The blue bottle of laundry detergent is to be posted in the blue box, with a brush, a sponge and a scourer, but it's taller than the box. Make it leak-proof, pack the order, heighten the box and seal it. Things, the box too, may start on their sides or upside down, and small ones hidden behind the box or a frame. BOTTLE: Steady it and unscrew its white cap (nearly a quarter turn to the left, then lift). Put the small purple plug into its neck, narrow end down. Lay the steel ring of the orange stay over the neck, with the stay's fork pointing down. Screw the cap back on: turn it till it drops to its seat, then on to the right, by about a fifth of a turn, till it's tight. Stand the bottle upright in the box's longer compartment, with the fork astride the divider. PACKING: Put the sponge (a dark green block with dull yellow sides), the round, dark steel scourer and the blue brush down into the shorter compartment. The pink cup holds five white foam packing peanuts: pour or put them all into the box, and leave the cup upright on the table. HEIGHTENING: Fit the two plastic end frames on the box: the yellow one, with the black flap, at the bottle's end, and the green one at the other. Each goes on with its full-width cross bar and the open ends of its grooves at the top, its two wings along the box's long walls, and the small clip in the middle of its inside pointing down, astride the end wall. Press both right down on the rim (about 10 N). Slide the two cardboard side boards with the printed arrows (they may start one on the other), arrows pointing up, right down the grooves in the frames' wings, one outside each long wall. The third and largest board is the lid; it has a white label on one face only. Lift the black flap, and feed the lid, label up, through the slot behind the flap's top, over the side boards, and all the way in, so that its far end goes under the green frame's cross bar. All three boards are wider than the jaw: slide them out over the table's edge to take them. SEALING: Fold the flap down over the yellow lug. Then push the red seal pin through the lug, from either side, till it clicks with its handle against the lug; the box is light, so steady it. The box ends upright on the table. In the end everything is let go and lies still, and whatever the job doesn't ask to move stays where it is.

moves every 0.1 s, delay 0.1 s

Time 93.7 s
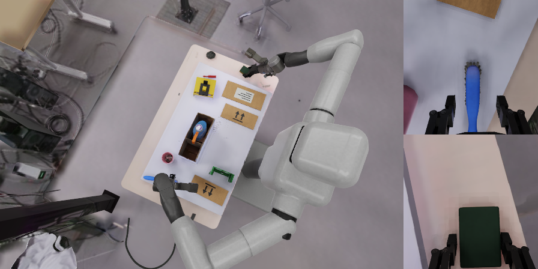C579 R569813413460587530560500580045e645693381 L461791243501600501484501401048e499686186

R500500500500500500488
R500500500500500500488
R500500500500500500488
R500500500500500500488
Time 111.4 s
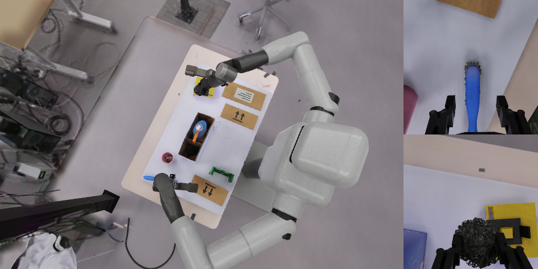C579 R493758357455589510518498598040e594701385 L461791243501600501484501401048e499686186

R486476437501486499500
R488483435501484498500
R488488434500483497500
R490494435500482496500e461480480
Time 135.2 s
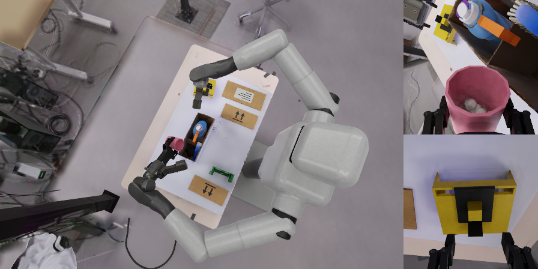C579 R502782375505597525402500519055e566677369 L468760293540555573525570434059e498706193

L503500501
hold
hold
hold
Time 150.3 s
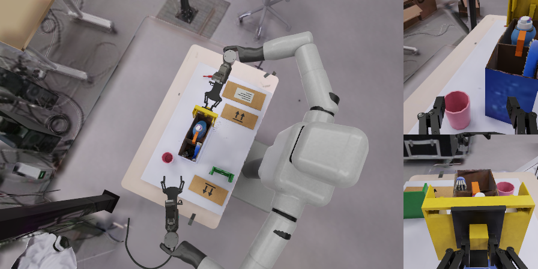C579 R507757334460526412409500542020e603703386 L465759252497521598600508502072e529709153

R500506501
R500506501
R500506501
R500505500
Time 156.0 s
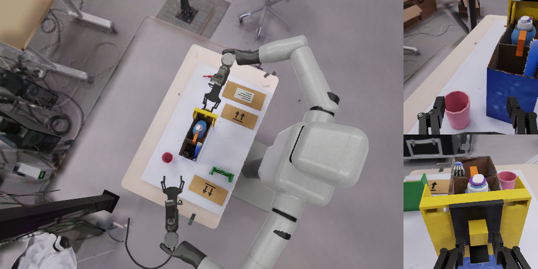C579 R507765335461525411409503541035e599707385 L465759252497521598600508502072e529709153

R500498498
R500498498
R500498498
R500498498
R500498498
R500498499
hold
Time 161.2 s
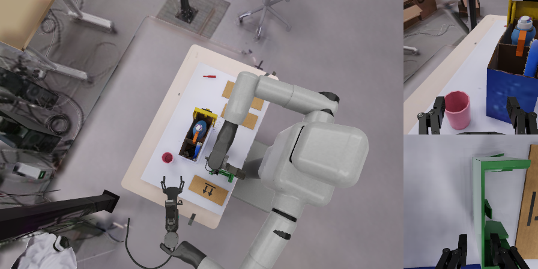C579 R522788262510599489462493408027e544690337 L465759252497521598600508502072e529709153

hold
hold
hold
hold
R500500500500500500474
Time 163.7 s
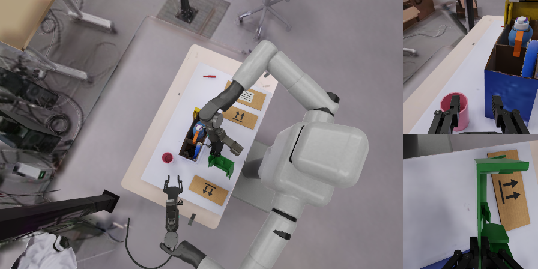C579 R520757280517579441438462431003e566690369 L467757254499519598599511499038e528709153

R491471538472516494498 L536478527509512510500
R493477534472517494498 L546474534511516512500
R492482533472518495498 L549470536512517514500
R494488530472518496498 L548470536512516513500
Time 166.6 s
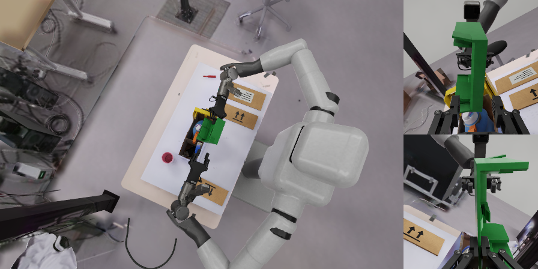C579 R513742310470494405419449529003e602712384 L502736280538496592581550469038e525720159

L509501515
L511502517501499500500
L509501515
L507500513
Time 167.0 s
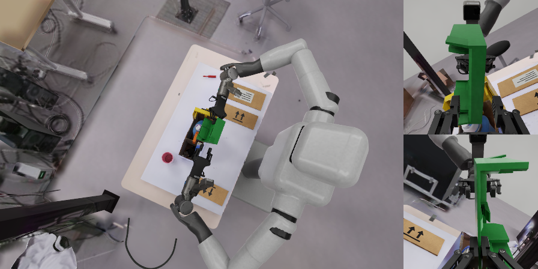C579 R513742310470494405419449529003e602712384 L506737286537495593581551471038e525722161

L505500512
L505498513
L504499510
L503499508
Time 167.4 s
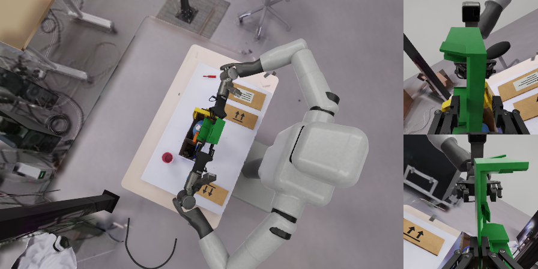C579 R513742310470494405419449529003e602712384 L508736291537495593581551471038e524724163

L501500504
hold
hold
hold
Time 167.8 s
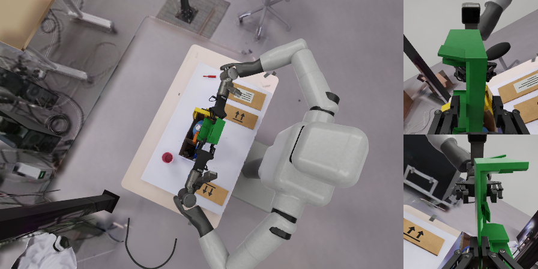C579 R513742310470494405419449529003e602712384 L508736292537494593581551471038e524725164

L499500500500500499462
L499500500500500500462
L499500500500500500476
L499500500500500500481
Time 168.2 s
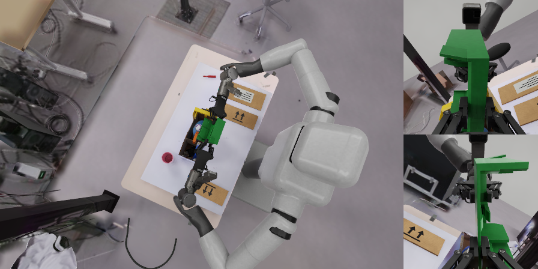C579 R513742310470494405419449529003e602712384 L508736292537494593581551471019e524725164

L499500500500500500481
L500500500500500500481
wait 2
L500501500
L500501500
R500500500500500500514 L500500500
R500500500500500500514 L500500500
R500500500500500500511 L500500500
L499500500
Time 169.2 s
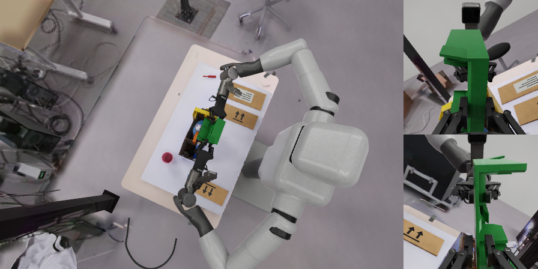C579 R513742310470493405419449529015e602712384 L508736292537494593581551470019e524725164

hold
hold
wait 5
R502501506
R504502513
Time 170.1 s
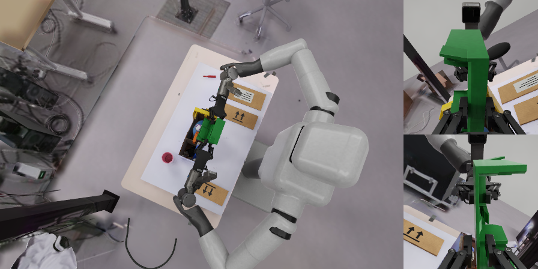C579 R513741311471493405419449529015e603712384 L508736292537494593581551470019e524725164

R506504524
R508504530
R506504525e511506500
R503503517e509508499
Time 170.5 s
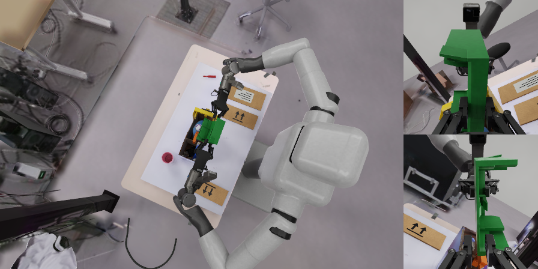C579 R516743320471494405419449528015e605712385 L508736292537494593581551470019e524725164

R501501508
R500501504
hold
hold
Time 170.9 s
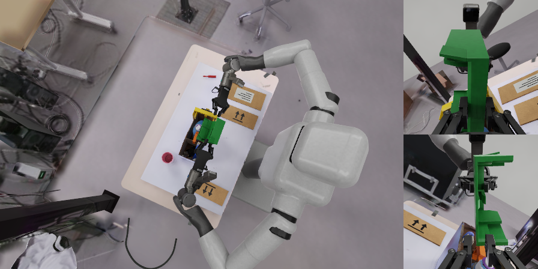C579 R517743322470493405419449529016e607713385 L508736292537494593581551470019e523725164

R502501508500500499540 L499499499499501502490
R504502515500500499540 L498498498497502505490
R503504516503501500528 L495496498494504510490
R503505512507500500509 L493494497492506514490
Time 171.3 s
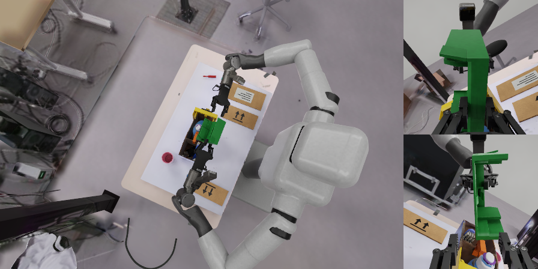C579 R518744326470495405419449528055e608712385 L508736292541501591576554465019e522724165

R504508512516499501500 L490491497491508518490
R504511513523498501500 L489490497490509520490
R504512515528497502500 L488488497490509521490
R504514516531497502500e512485503 L487488497489510522490
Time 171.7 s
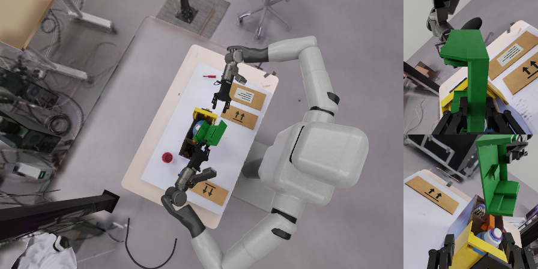C579 R520750331473525407418444508056e611707386 L505734290549527583554565447019e516720169

R504516517532495503500e509488502 L487488497489510522490
R504518515532493503500 L488487498490510522490
R504524514531490503500 L488490497489510521490
R505528514530487503500 L488492497488510521490e479457513
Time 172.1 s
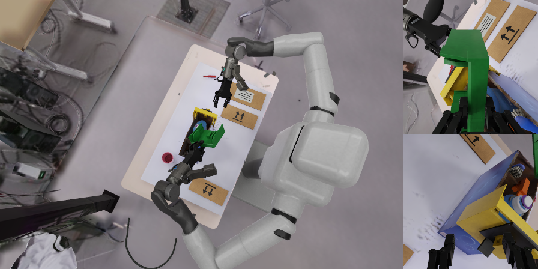C579 R523760339480565427421445474056e612703387 L501731288549555568523567429019e508711176

R506534512528484502500 L486496495487510521490e481439509
R506537510527482501500 L484499491486509521490
R506541510527481500500 L482501489484508520490
R505541510526480500500 L482504489484509520490e496437517
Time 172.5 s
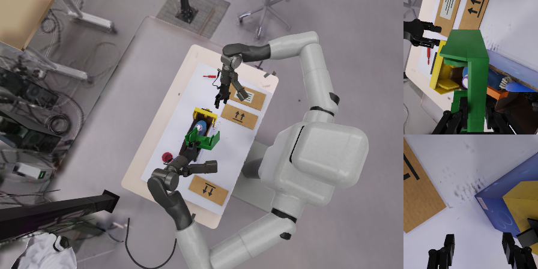C579 R525776346493590457433463435056e606704387 L496731285538579548494554416019e502691181

R506541510525480500500 L480506488483509520490
R507541508524481500500 L479509486482508519490
R507534505519485500500 L481510486482507517490
R506527503515487499500e484499497 L480512484482506516490e507457526
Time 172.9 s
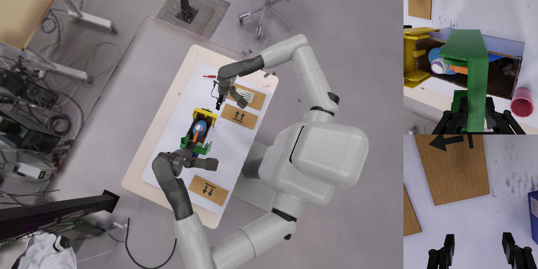C579 R527792351499599489453490412056e599706385 L488734280520595523472528408019e501671190

R504518503510492499500e486494498 L482510486484505514490
R502510501507495500500 L484508488487504512490
R501504501503497500500 L489508492491503509490
R500501498 L491509493493503507490
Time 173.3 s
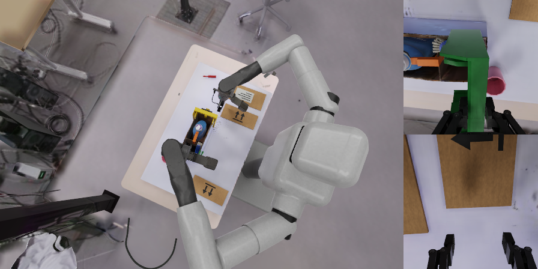C579 R528798352500600500460500408056e595706384 L483738275504600504463506407019e503661198

L495510495495502504490e506484513
Re495489501 L497511497496501503490e507482512
Re494487501 L496510496497500502490
L498510497
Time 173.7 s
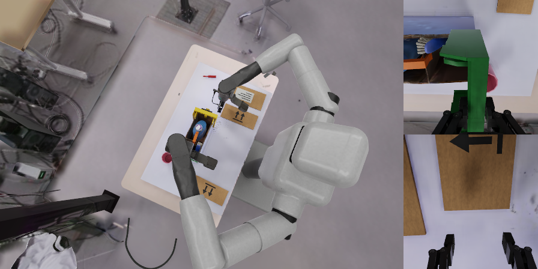C579 R528798352500600499461500408056e594704384 L481742275500600499461499408019e505656202

L499507498e503494503
L499503499e504493503
L498500498
hold
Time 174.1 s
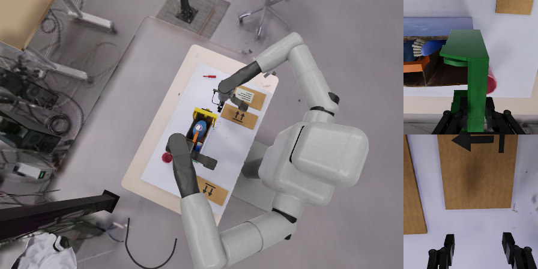C579 R528798352500600500461500408056e593703384 L481743274500600499461499408019e505655203

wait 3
L498503499
L498506499
L499507499e503494505
L499507499e504493506
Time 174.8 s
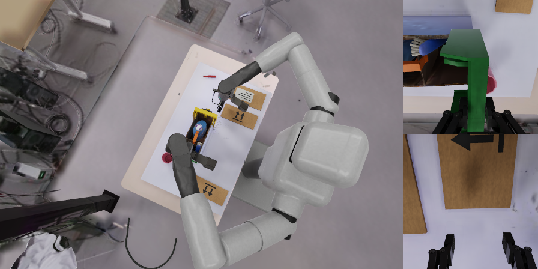C579 R528798352500600500461500408056e593703384 L481745274501600499461500408019e505655204

L499506499
L500507500
L501507500
L501508501
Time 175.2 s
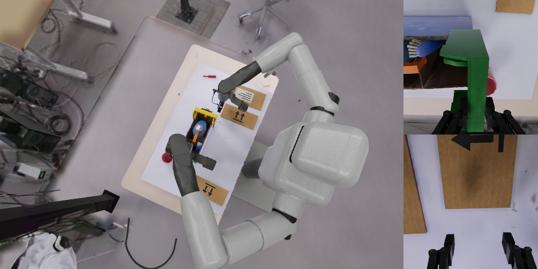C579 R528798352500600500461500408056e593703384 L480747274500600499461499408019e505654205

L501508502
L501506503
L501506502
L500507501
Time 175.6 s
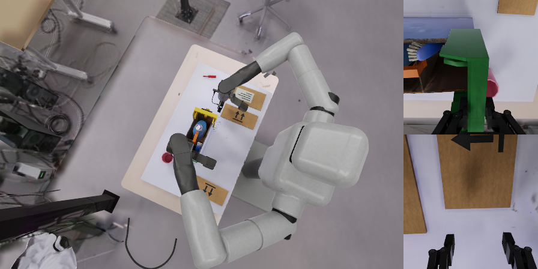C579 R528798352500600500461500408056e593703384 L481750275500600499461499408019e505655206

L501508501
L501507501
L501507500
L501508500
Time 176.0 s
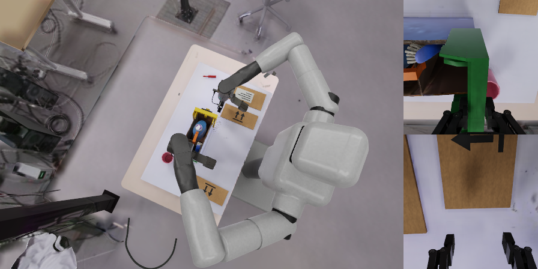C579 R528798352500600500461500408056e593703384 L481752275500600499461499408019e504656206

L501508500
L501508500
L501508500
L501508500
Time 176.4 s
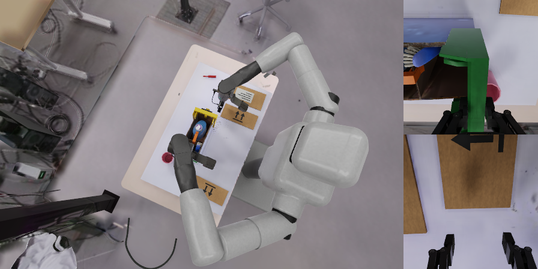C579 R528798352500600500461500408056e593703384 L481755275500600499461499408019e503657207

L500508500
L500508500
L501506500
L501503500e498505498
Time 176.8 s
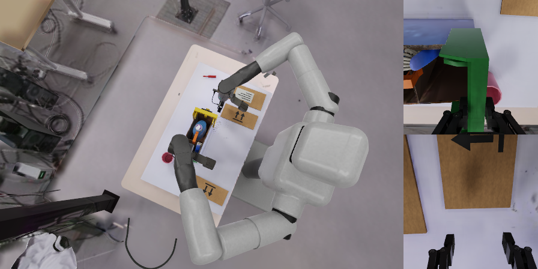C579 R528798352500600500461500408056e593703384 L481757275500600499461499408019e503658207

Le498504498
hold
hold
hold
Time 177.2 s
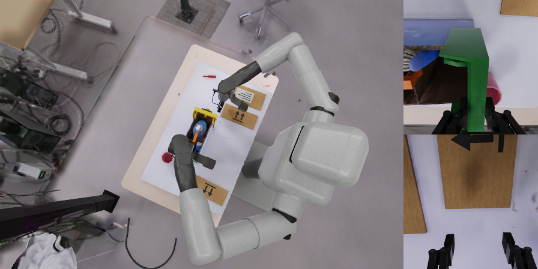C579 R528798352500600500461500408056e593703384 L481757275500600499461499408019e502659207

L501502500
L500504500
L500505500
L501505499
L503504497500499498490
L504503495500499497490
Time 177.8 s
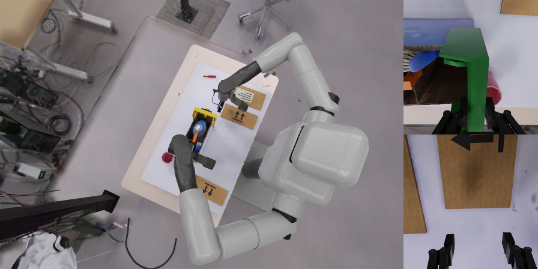C579 R528798352500600500461500408056e593703384 L481757275500600499461499408019e502660206

L504503495500501498490
L503504496
L503505497500501501490
L502505497501500502490
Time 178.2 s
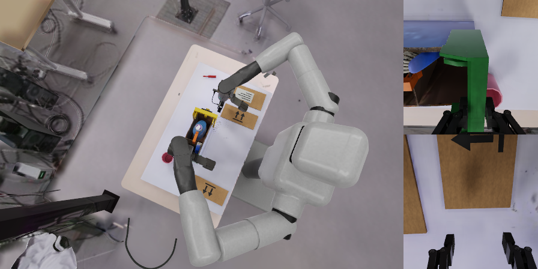C579 R528798352500600500461500408056e593703384 L481758275500600500460500408019e502660205

L502505497500499500490
L503503497498499497490
L503504497497500497490
L502505497498502500490
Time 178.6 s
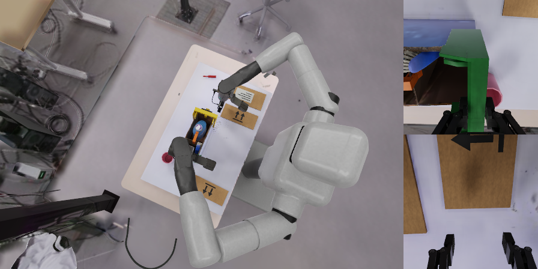C579 R528798352500600500461500408056e593703384 L481758274501600500461501408019e502660204

L502506497500501501490
L502506497
L502504497
L502503497
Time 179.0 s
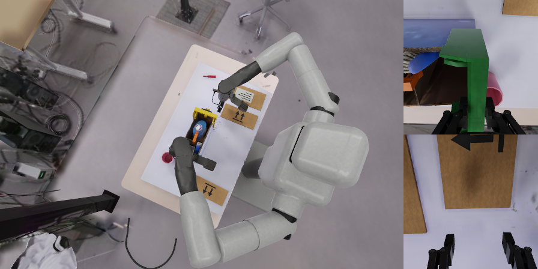C579 R528798352500600500461500408056e593703384 L481758275499600501460501408019e502660204

L502503497
L500500500500500500490
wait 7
L500500500500500500516
L500500500500500500516
L500500500500500500514
hold
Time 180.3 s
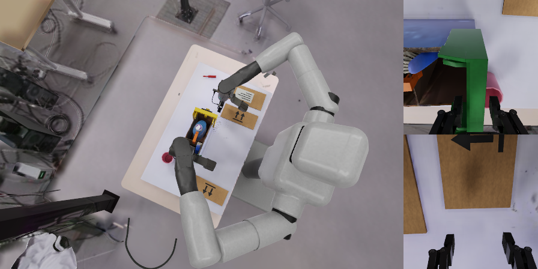C579 R528798352500600500461500408056e593703384 L481758275500600501460501408034e502660204

hold
hold
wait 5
R500507500 L500492500500500500521
R500513499 L500484500500500500521
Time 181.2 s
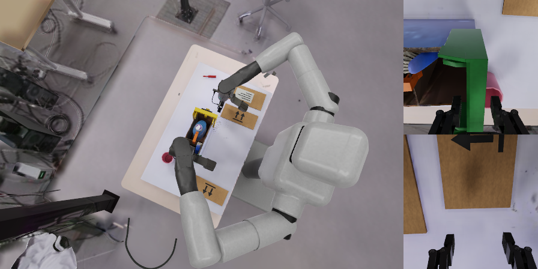C579 R527798352500600500461500408056e593703384 L482757274500600501460501408042e503659204

R502520499 L499474500500500501513
R502523499 L498469498
R502521500 L496476493501500502500
R502516500 L494487487502500503500
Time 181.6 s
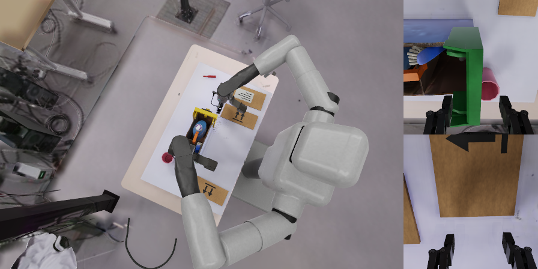C579 R527806352500600500461500408056e592706383 L481747273499600501460500408055e505656200

R502510500 L493500473502501504500
R502507499 L492507462503501505500
R504504498 L495515462503501505500
R507503498 L498520468502500505500
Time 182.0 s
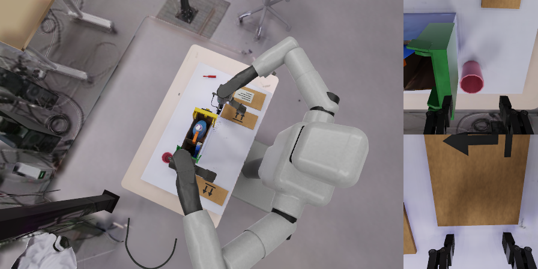C579 R528809352500600500461500408056e592707383 L478749261491599505458500409055e507659188

R515502498500503500500 L502531476502500504500
R521501498500506500500 L505540481502500503500e497535474
R526501497500508499500 L509555482502500502500e495545476
R527501496500508499500 L511565484502500503500
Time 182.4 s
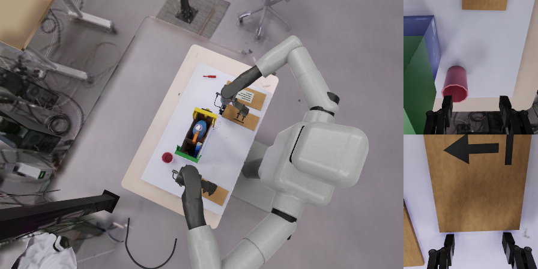C579 R534809351499600500453500412056e596707384 L477765253483598508458500409055e508670177

R527501496500508499500 L513567483502500503500
R527501495500508499500 L514564482501500502500e500542486
R527501494500508500500 L512553483501500501500e502539487
R527501493499508499500 L511543488501500500500
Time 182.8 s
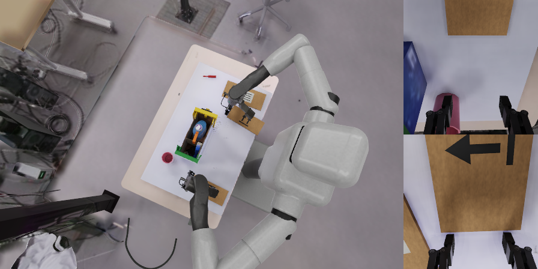C579 R543809350499600500443500418056e604707386 L481789247477597510457500410055e507684172

R527501492499508499500 L507528492
R526501492500508499500 L504519493500499500500e502514496
R526501491500507499500 L501509497e503512495
R525501491500507499500 L501504498
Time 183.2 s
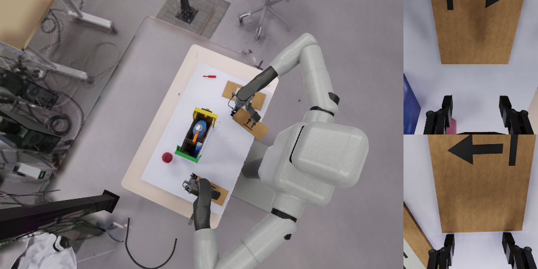C579 R553809347499600500433500426056e611706387 L482797245477597511457500410055e507690171

R521500492500506499500
R516500494500504499500 L499500498
R509500497 L498500498
R505501498
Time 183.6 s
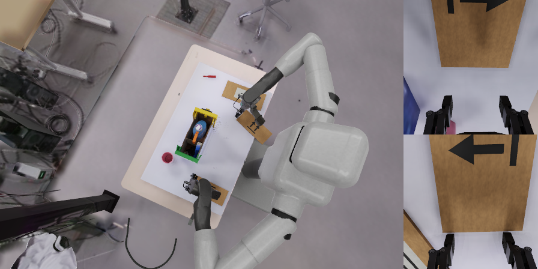C579 R558809345500600500428500430056e614706387 L483797245477597511457500410055e508691170

R503501499
R503501499
R502500499
R502500499
R502500499
R502500499
R502500499
hold
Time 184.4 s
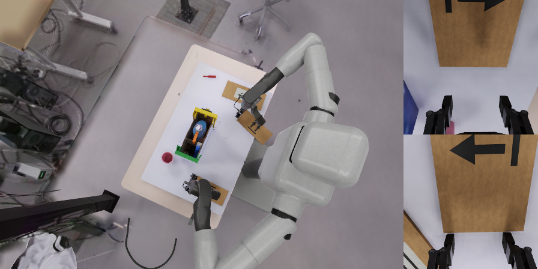C579 R559809345500600500428500430056e615706387 L482797244477597511457500410055e508691170

hold
hold
hold
R499493502 L500506501
R498485503 L499513502
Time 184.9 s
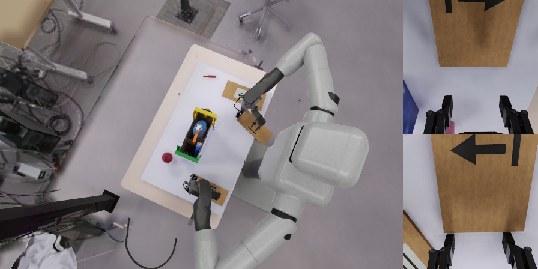C579 R560808345501600500429501430056e615705387 L482798245476597511457500409055e507691171

R494479504499501501500 L499520502
R494477503498502501500 L500523501499501500500
R496484502495505499500 L501520500
R497492500493508497500 L502517500e498512503
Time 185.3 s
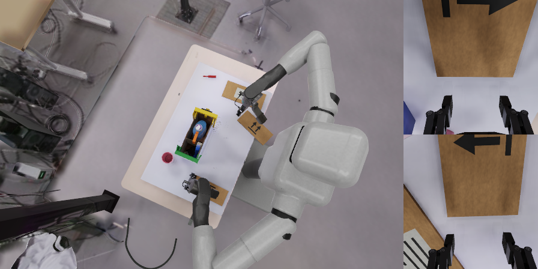C579 R559801345502600496426499432056e618703387 L481805246476596511457500410055e505694173

R499497500489515495500 L502511499e500510500
R500498498484520493500 L502507500
R501499500481522491500 L503503499
R502499500481523491500 L505502498
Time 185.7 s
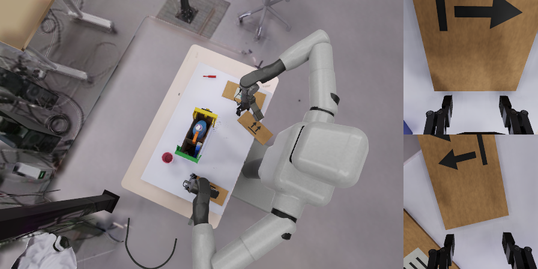C579 R560799342510595471412495454056e620702387 L481808245476597511457500410055e505696173

R502500500481524491500 L510501492500497499500
R502500499480524490500 L513501485500492499500
R502500500481524490500 L517502482500489499500
R503501500481524490500 L520502482500489499500
